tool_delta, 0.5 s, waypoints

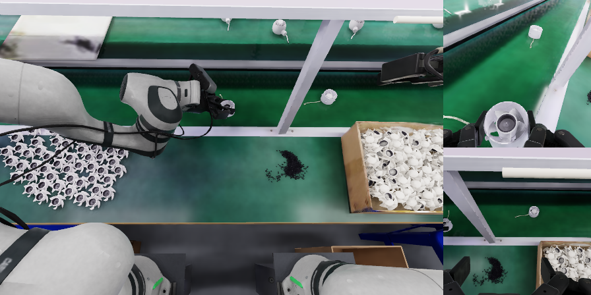R 330 304 278, 0 86 52, 100 1 -2, 89. L 35 649 463, 77 58 26, 45 -21 -87, 53. Camera 720, 2 90 43, 100 -2 0

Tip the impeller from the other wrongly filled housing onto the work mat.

R500500500500500500501 L462564441508489449460
